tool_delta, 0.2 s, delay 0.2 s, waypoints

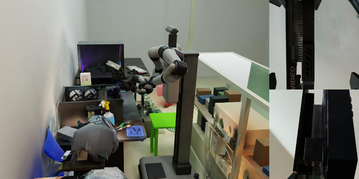R -91 596 1866, -72 -69 -8, -51 61 -61, 36. L -61 550 1773, -77 6 64, -48 62 -63, 74. Camera 863, 0 34 94, 100 0 0

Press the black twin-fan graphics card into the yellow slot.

R500504499497500500464 L496488506503498501502
